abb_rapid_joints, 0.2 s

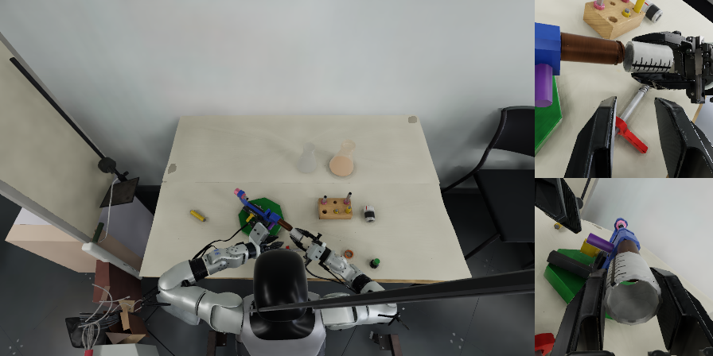R joints -13 -56 39 -5 15 -35 3, 266 -64 105, 61 79 10, 66 -58 48, 30. L joints -49 74 -53 -42 -98 20 15, 240 -3 117, 38 -83 -41, -77 -53 35, 27. Camera -96 17 1053, 53 1 -85, -3 -100 -3
T_ROB_R: MoveAbsJ [-12.8,-56.3,38.7,-5.3,15.2,-35.2,3.1], vmax, fine, tool0;
T_ROB_R: g_MoveTo 29.7;
T_ROB_L: MoveAbsJ [-49.2,73.7,-53.1,-41.8,-98.3,19.6,15.2], vmax, fine, tool0;
T_ROB_L: g_MoveTo 26.8;

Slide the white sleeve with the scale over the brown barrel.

T_ROB_R: MoveAbsJ [-13.0,-56.0,38.8,-4.8,15.0,-35.8,3.1], vmax, fine, tool0;
T_ROB_R: g_MoveTo 0.0;
T_ROB_L: g_MoveTo 27.8;
